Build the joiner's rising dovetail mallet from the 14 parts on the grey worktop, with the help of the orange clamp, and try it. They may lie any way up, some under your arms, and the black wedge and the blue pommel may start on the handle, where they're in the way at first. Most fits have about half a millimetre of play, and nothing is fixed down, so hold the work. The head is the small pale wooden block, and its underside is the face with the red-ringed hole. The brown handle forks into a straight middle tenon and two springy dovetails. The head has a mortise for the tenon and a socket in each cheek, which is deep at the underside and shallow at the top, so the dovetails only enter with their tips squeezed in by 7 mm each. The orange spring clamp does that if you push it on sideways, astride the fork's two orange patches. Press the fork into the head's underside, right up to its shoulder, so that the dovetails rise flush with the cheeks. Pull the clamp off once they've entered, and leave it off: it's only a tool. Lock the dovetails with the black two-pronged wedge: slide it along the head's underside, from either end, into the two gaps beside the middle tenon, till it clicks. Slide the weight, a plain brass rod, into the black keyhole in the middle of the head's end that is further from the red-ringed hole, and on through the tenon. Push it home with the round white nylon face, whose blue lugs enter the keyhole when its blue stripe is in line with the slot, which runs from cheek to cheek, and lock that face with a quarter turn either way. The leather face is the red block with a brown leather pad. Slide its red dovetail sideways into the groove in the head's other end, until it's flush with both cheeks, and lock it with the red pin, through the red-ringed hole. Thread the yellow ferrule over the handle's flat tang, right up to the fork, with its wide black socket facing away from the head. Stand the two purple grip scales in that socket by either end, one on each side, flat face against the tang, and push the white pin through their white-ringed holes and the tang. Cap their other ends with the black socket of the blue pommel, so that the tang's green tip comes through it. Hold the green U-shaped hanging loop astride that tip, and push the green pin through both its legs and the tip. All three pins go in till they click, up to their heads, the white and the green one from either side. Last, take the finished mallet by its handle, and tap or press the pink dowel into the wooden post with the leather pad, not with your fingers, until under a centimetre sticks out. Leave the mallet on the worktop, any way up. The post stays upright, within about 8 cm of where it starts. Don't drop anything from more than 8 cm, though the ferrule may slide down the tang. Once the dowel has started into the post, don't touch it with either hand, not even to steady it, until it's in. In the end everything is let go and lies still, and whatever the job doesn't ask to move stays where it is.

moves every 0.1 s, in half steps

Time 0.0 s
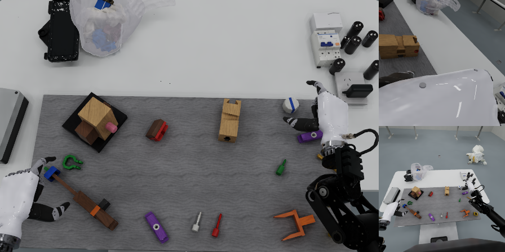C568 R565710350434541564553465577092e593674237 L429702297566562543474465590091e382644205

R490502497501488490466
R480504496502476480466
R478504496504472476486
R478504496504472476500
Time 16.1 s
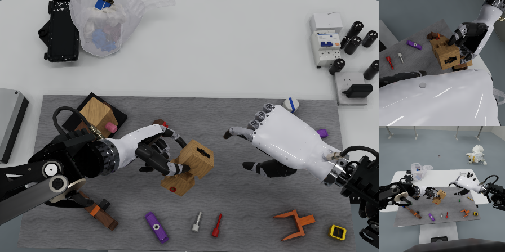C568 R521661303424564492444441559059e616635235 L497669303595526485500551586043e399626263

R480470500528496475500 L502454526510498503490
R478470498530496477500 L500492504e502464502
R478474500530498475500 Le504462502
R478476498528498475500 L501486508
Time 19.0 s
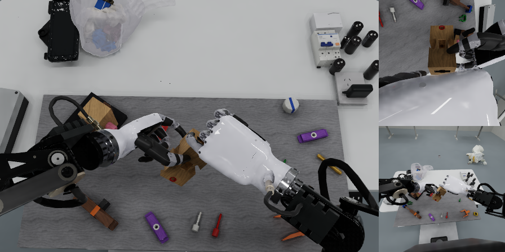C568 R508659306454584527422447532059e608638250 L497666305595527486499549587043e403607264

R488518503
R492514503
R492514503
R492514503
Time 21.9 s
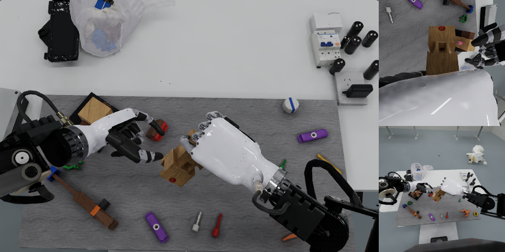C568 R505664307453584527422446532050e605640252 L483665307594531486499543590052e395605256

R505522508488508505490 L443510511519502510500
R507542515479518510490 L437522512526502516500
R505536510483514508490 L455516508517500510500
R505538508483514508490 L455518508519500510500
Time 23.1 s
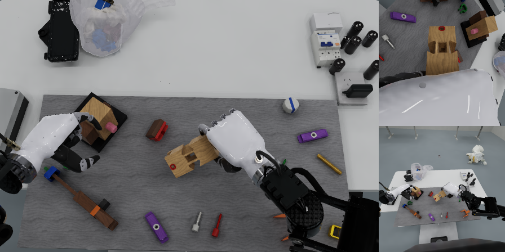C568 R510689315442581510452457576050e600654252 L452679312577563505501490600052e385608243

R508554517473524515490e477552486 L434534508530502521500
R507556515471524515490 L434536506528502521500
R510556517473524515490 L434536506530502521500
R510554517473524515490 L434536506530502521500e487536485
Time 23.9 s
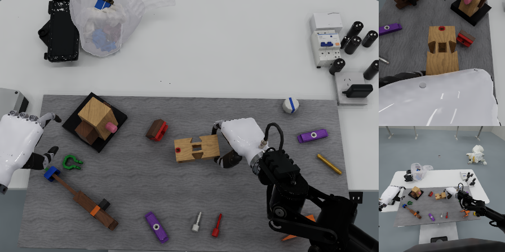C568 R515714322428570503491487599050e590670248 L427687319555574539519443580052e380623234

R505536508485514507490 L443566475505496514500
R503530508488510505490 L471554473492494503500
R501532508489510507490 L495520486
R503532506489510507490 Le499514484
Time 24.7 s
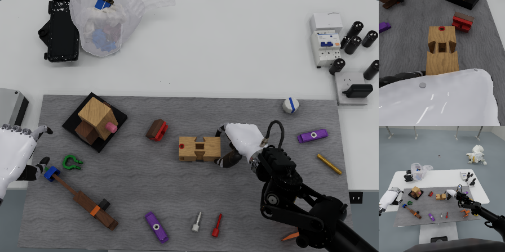C568 R517725324425566503503499600050e585674247 L422694316552576540519444581052e379632226

R498514498e489514489
R498512498 L498504498e500520478
R498510498 L500504498e500522476
R498510498 L499520486
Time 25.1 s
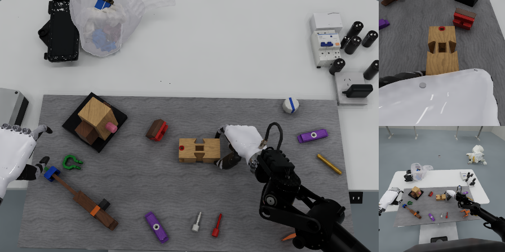C568 R516727324425566503503499600050e583675246 L422695316552576539519445581052e379634224

R498508498
R498506498 L499490506
L498494504e501512488
Le501512488
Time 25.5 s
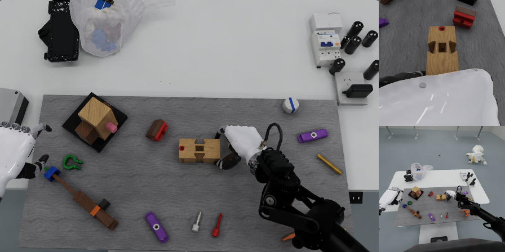C568 R517728324425566503503499600050e583676246 L422694316551576540519444581052e379635223

L499508494
hold
L500496502
hold
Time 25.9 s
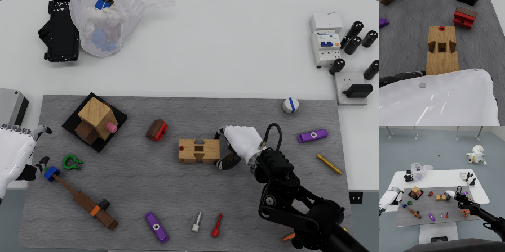C568 R516728324425566503503499600050e583676246 L422695316551576540519445581052e379635223

hold
hold
hold
R500506500
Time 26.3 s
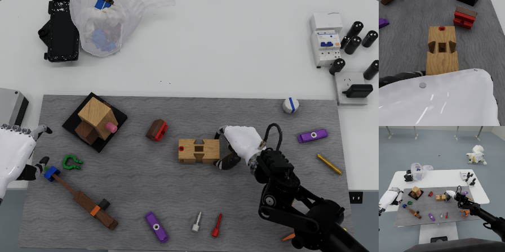C568 R516728324425566503503499600050e583676246 L422695316551576540519445581052e379635222

R500510500500500502490
R500514500502502502490
R500514502
R498510498500500500519
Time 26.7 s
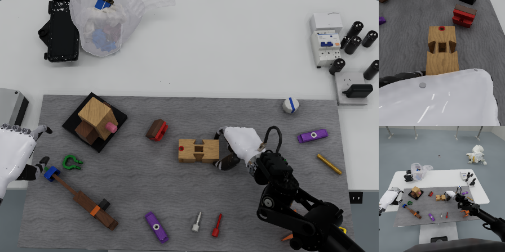C568 R516730324424565504504498600050e582677245 L422694316551576540519445581052e379635222

R500506498500500500519
R502506498500500500516
R502502498500500500505
hold
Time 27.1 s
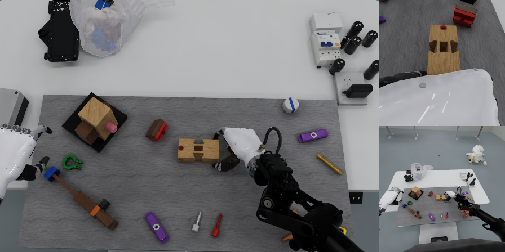C568 R516731324424565504504497600059e583677245 L422694316551576540519445581052e379635222

hold
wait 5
R518478500 L505522486491510511481
R536456499 L511542469482518520481
R551444503504502498500 L511544467478518522492
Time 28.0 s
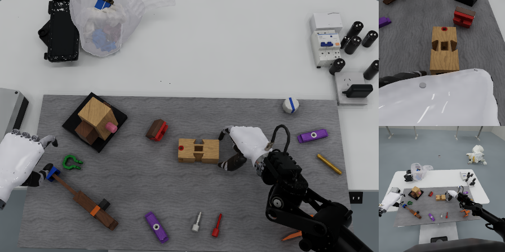C568 R519727323424565504503498600059e586675244 L424700312548582531528452583038e379634223

R552444499506500497500 L511538471480518520500
R538460498 L506524483487512513500
R542466496511500493500 L505522486489510511500
R551462491519498488500 L508530477485514515500
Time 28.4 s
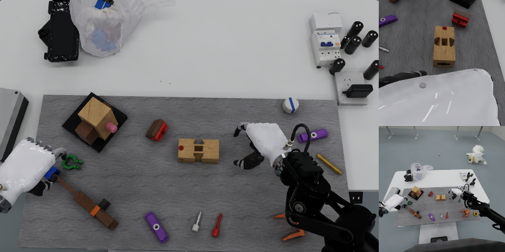C568 R529717322427568508502491600059e595671240 L426708306540591513543469585038e379633224

R558460493521498488500 L510530477485514515500
R557462491523498486500e538486456 L512530479485514515500
R559460488525498484500e538486452 L514534475483516516500
R547470488519498488500 L512526481485512511500
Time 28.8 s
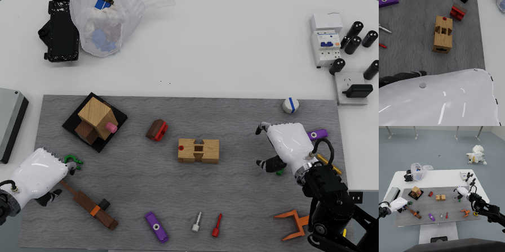C568 R541710320434573518498475597059e603667232 L428715301530595498555485582038e380634227

R549470489521498488500 L512526483485512513500
R555464487525496486500 L514534477483516516500e507518511
R547470488519498486500 L514526481487514511500e507518509
R545474490517498486500 L507512491494504505500
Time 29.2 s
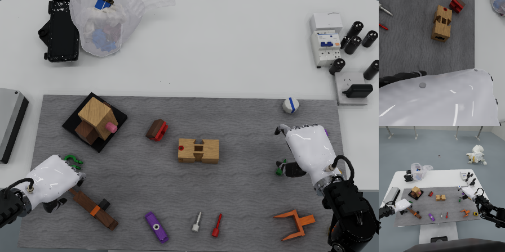C568 R551703318441576528493461592059e610661225 L430720297520597486562498578038e380636229

R545470490519498486500e520478460
R545474490517498488500e518482460
R528484493511498493500
R524486496509500493500
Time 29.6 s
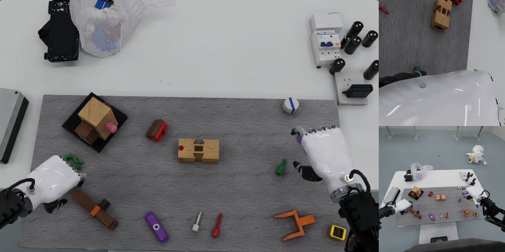C568 R558699316447577535489453587059e613658219 L430720297520597486562498578038e381636229

R520482496510500495500
R520484496510500495500
R518488496508498495500
R514492497506498495500
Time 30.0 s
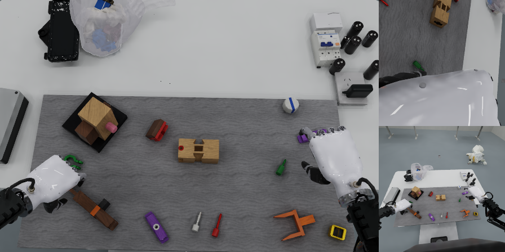C568 R562697315449577539486448584059e615655216 L430720297520597486562498578038e381636229

R512492499506500495500e501502486
R508490499e499504486
R506492497504500500500
R508492499
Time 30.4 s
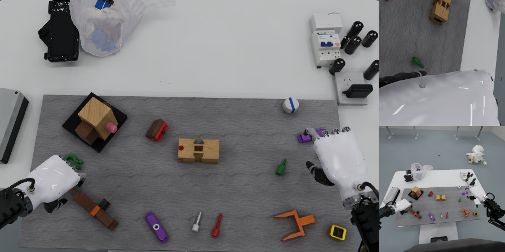C568 R564695315451577541485446583059e615654214 L430720297520597486562498578038e381636229

R508494499504498498500
R504494502
R502496502
hold
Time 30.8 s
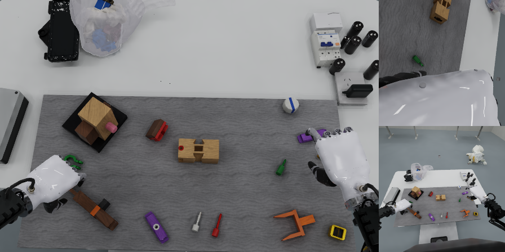C568 R564695314451577541484445582059e615653214 L430720297520597486562498578038e381637229

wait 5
L502516500
L504530500
L506530497
L504526498
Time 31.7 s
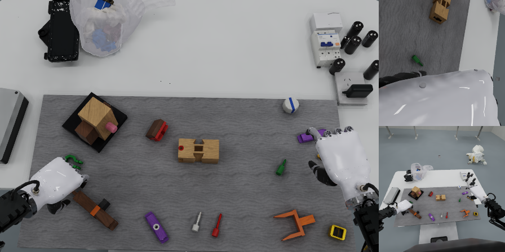C568 R564694315451577542484445582059e615653214 L431725297520597486562498578038e382640230

L502520498
L502518498
L502514498
L502512498
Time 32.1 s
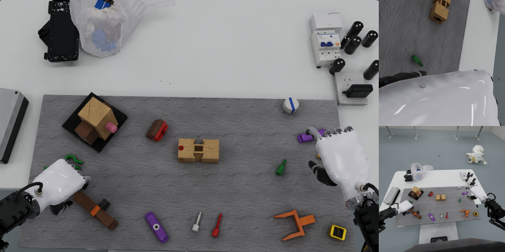C568 R564694315451577542484445582059e615653214 L431728297520597486562498578038e382642230

L502512498
L502514496
L500512496
L500508498500500500464e501496508
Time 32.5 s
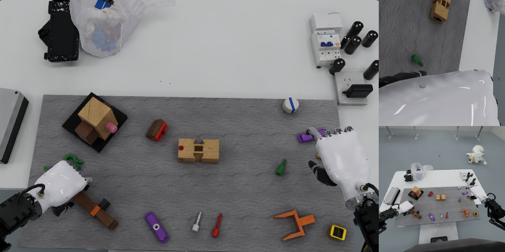C568 R564694315451577542484445582059e615653214 L432730296520597486562498578031e383643230

L500504498500500500464e501494508
L499496506502500500480
L496498504500500500480
L496498502500500500479
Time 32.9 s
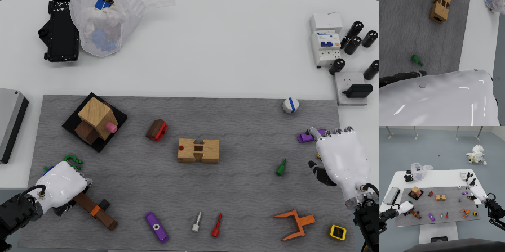C568 R564694315451577542484445582059e615653214 L432731296520597486563498578025e383643231

hold
hold
hold
hold
R472492503492494505466 L500478500
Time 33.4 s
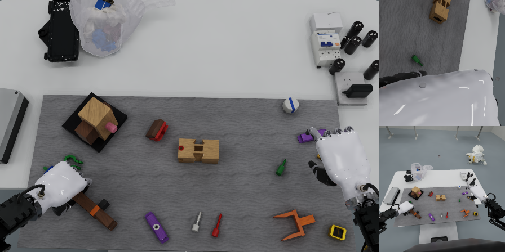C568 R564695315450577540484446583052e615654215 L431730296520597486563498578025e383642231

R444482505487488509466 L500458500
R434474508489484509485 L498454502
R438476508489484509500 L520456502504504502490
R436478506487484509500 L542454500508508499490
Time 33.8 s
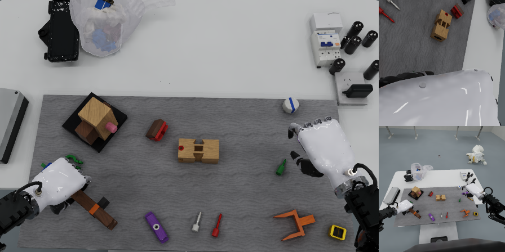C568 R552690316442577527479453586027e614655221 L435721296520597487564497577025e381637230

R434476506487484509500 L558450501512512497490
R460484504493492507500 L532470501508506499490
R462486504493492507500 L538476500506506499490
R450486503489488507500 L552476499508510499490
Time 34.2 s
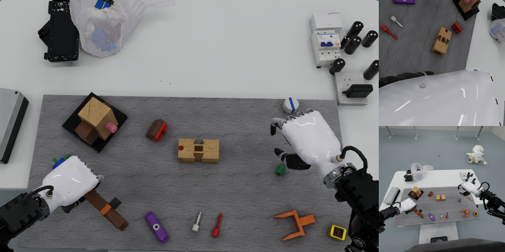C568 R542687317436575517474459588027e612657228 L443715296520598491568493573025e381637231

R438478506489484509500 L572468497512514497490
R458486504493490507500 L550480497508508497490
R458486504491490507500 L550480497508508497490
R446486503487486507500 L560476498510510499490
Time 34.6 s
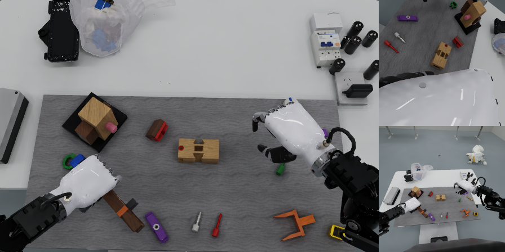C568 R533684317431572505469464588027e608659235 L454710295520598496573488567025e382639233

R436478506487484509500 L576470497512512497490
R458486504492490505500 L552480497508508497490e511504527
R458488502492490505500 L552480497508510497490e513502529
R444488501487488507500 L561468506514510499490
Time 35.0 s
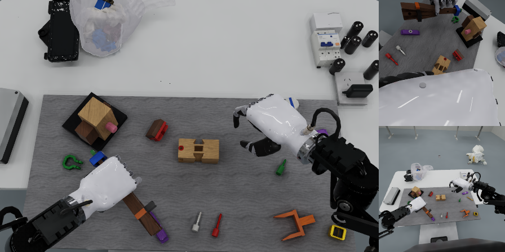C568 R523681318428569494464469588027e603659243 L465706295521598501577483561025e385641238

R434482502485484509500 L574468499514512497490
R456488502490490505500 L554480495508510495490
R460492502492492505500 L552480495508510495490
R452496498490490505500 L562476496510510497490e526506544
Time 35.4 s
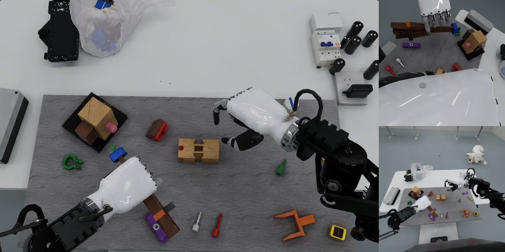C568 R515678319426565485459474587027e598660250 L474702294522597506580478556025e388645242

R443496497490488505500 L576470495512512497490e533506553
R462498498494492503500 L553470505512510497490
R471506495496496502500 L554474499510510497490
R473514490 L558478495510510499490
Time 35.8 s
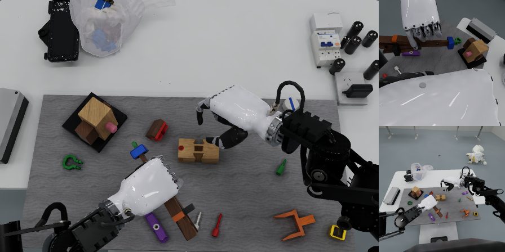C568 R506678319425562478455476586027e593660255 L486697294524596511584474548025e394646250

R473516490 L564474494510512497490
R477514492498498500500 L554478495508510497490e532500537
R486508495 L532486497506504497490e521492530
R494506499 L526484504508504497490
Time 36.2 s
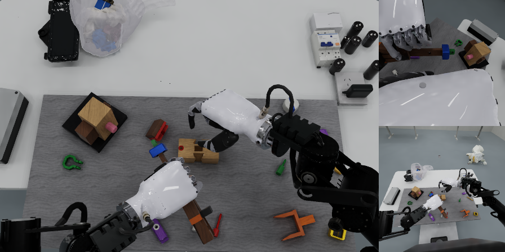C568 R503680318424561477455477586027e590662255 L495694293526596515586471542025e399648256

R498504498 L526486500506504499490
R498502498 L526488498504504500490
L524490498504504500490
R498502498 L520492500
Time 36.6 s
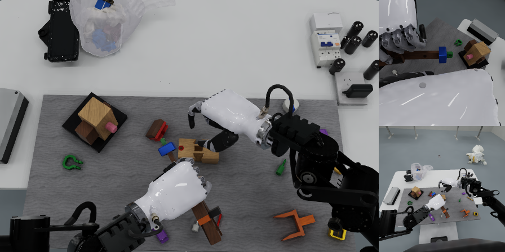C568 R503680318424561477455477586027e590662255 L499692292526595517587470539025e402648258

L516494501504502498490
L512494499e509490513
L512496499502502500490e509488515
L514488503
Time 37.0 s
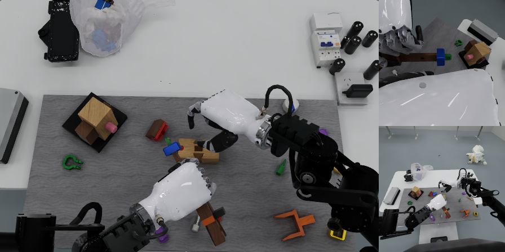C568 R503680317424561477455477586027e590662255 L501692292527595518587469538025e403647260

L512492501504502500490
L508496501
L504498500
hold
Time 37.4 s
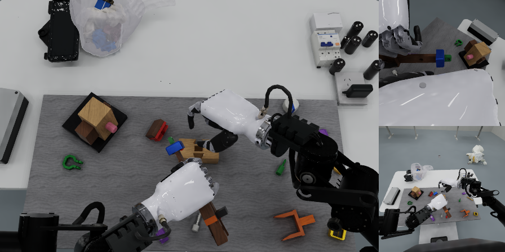C568 R503680317425561477455477586027e590662255 L502691292527595519587468537025e404648261

hold
R489510495
R479518492500498502500
R481518490
R485514493
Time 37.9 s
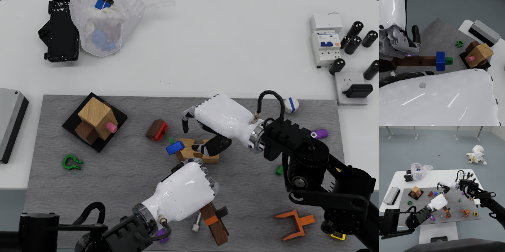C568 R499683316424561476454477586027e589664255 L502691292527594519587468537025e404648261

R487512495
R487510495
R489510495498500502500
R492508497
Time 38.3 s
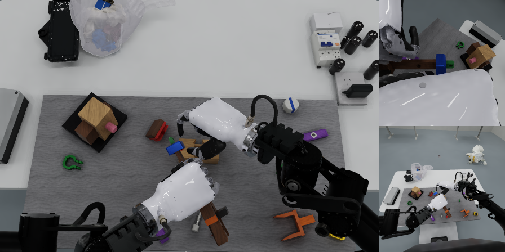C568 R497685315424560476454477586027e587665255 L502691292527594519587468537025e404648261

R492508497
R490508497
R492508499
R498504500500502500473
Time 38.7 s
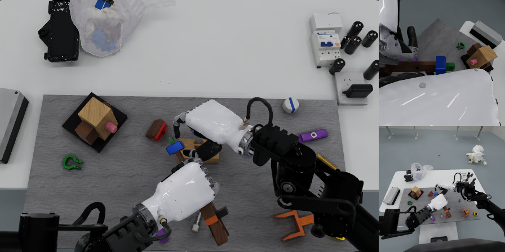C568 R495686315424560475454477586022e586666255 L502691292527594519587468537025e404648261

R500502500500502500473
R500500500500500502488
R500500500500500502487
R500500500500500500487
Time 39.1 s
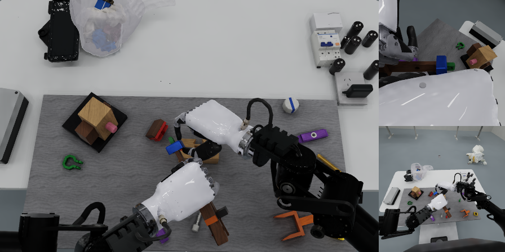C568 R495686315424560476454477586016e586666255 L502691292527594519587468537025e405648261

hold
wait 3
R495498509
R490496519
R488494523
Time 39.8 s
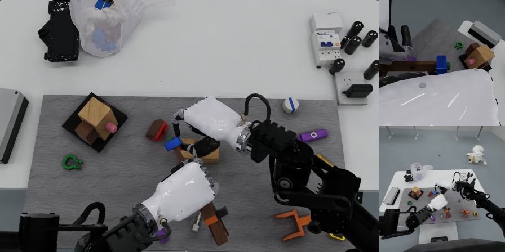C568 R494686317424560476454477586017e585665256 L502691292527594519587468537025e405648261

R486492523
R491496515
R493496513
R491496515
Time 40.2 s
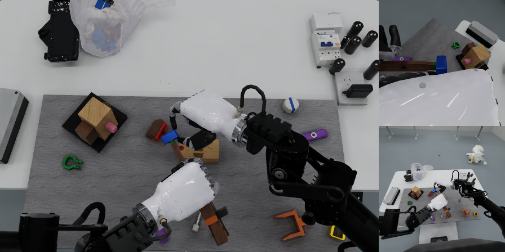C568 R493685320424560476454477586017e583664259 L502691292527594519587468537025e405648261

R491494515
R495498509
R495498509
R493498511
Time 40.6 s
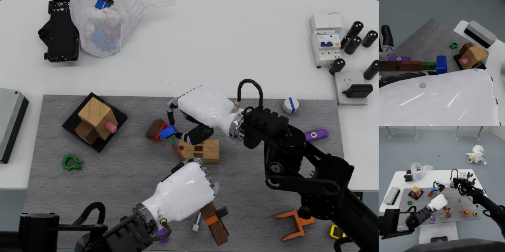C568 R491684322424560476454477586017e581663260 L502691292527594519587468537025e405648261

R491496513
R493498511
R497498506
hold
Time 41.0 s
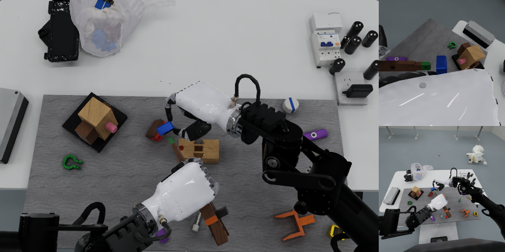C568 R491684324424560476454477586017e580662261 L502691292527594519587468537025e405648261

hold
hold
R509508509503502494490
R518516518507502485490
R532524523512502477490
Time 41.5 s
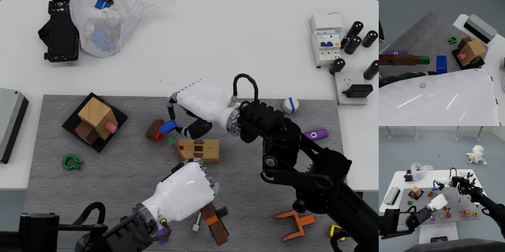C568 R493686326428566479453477585017e580661262 L502691292527594519587468537025e405648261

R544528524516502472490
R552530519515502468490
R558532517517500466490
R560532515517500466490
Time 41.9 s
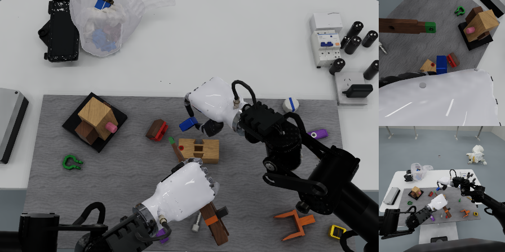C568 R504693330445583488448478583017e583658263 L502691292527594519587468537025e405648261

R560532515517500464490
R560532515517498464490
R560532515517498466490
R560534515517498466490
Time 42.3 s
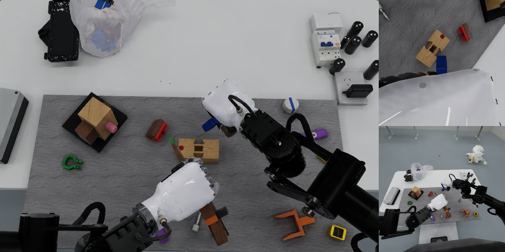C568 R516699333468595499442482580017e586655262 L502691292527594519587468537025e405648261

R560534517517498464490
R560534519517498464490
R560536519517498464490
R560538519517496466490
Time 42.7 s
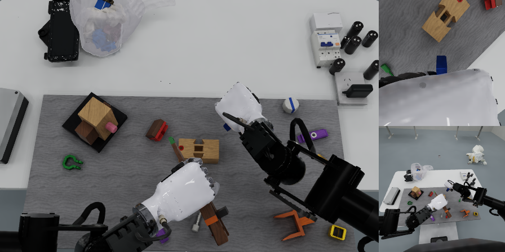C568 R528707337494599510437488576017e588653262 L502691292527594519587468537025e405648261

R558540519515496466490
R539526512508500479490e501474510
R533526513508498481490e497472514
R548530524516496472490
